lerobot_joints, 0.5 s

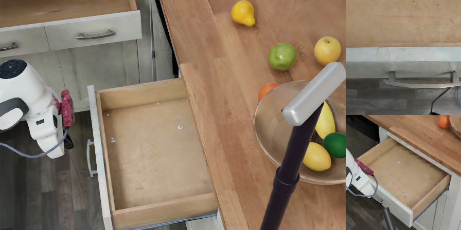R joints -15 9 10 -154 -30 178 70, 465 13 -81, 27 1 -96, -2 -100 -1, 0. Camera 569 -903 1107, 13 63 -77, 98 -21 0
{"j1.pos": -14.7, "j2.pos": 8.5, "j3.pos": 10.2, "j4.pos": -153.8, "j5.pos": -29.9, "j6.pos": 178.1, "j7.pos": 70.1, "grip.pos": 0}

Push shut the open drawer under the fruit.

{"j1.pos": 1.8, "j2.pos": 19.4, "j3.pos": -8.3, "j4.pos": -144.3, "j5.pos": -42.9, "j6.pos": 185.1, "j7.pos": 82.7, "grip.pos": 0}
